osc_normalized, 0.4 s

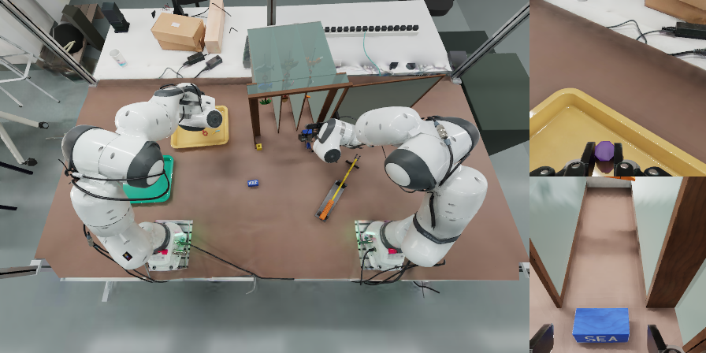R 560 -215 46, 72 9 -69, 12 -99 0, 80. L 655 406 125, 59 49 -64, 65 -76 2, 17. Camera -33 28 1051, 32 1 -95, -1 -100 -2

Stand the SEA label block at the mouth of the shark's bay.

[0.041, 0.015, -0.084, -0.011, -0.001, 0.013, -0.87, 0.000, 0.005, 0.000, 0.000, 0.000, 0.000, 1.00]
